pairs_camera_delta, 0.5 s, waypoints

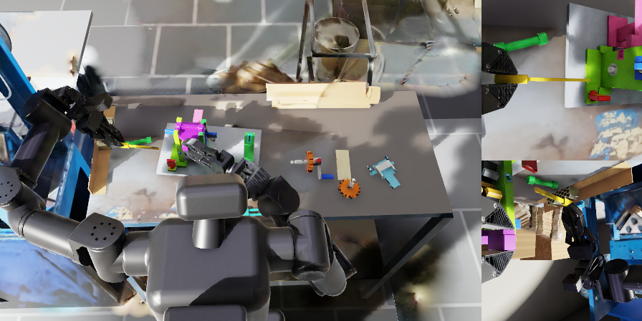R -165 -45 1298, -82 -47 34, 1 -60 -80, 26. L -414 -61 1420, 48 51 72, -9 84 -54, 12. Camera 1276, 0 -52 -85

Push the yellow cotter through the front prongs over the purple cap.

R: position x=+0 y=+0 z=+0 rotation rx=+0.1 ry=+0.0 rz=+0.0 grip=-14 | L: position x=+43 y=-42 z=-84 rotation rx=+0.9 ry=+1.1 rz=-0.5 grip=-12
